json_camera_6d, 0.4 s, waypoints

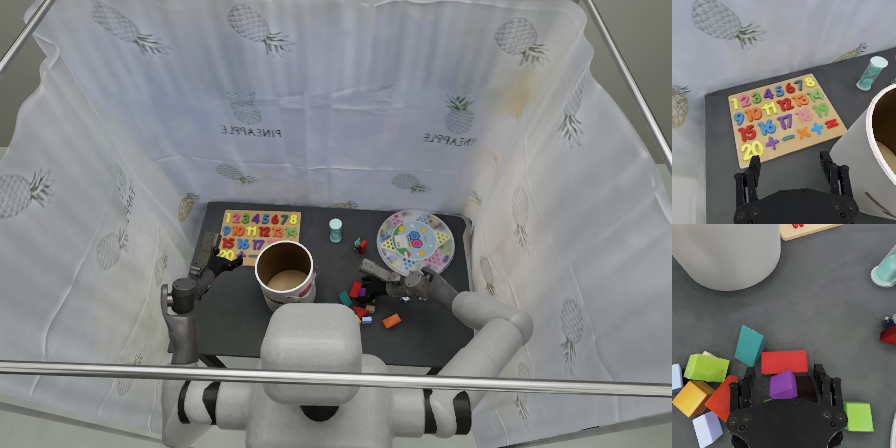R 86 226 1426, -66 16 74, 35 -80 49, 72. L -339 97 1300, 23 -36 91, 96 25 -14, 72. Camera 1366, 0 -53 -85
{"right": {"position": [0.086, 0.226, 1.426], "rotation": [-0.667, -0.578, -0.469, 0.351, -0.800, 0.486], "gripper": 0.072}, "left": {"position": [-0.339, 0.097, 1.300], "rotation": [0.173, -0.900, -0.400, 0.958, 0.248, -0.143], "gripper": 0.072}}

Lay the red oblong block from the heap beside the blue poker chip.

{"right": {"position": [0.081, 0.233, 1.441], "rotation": [-0.669, -0.579, -0.465, 0.352, -0.799, 0.488], "gripper": 0.069}, "left": {"position": [-0.339, 0.097, 1.300], "rotation": [0.173, -0.900, -0.400, 0.958, 0.248, -0.143], "gripper": 0.072}}
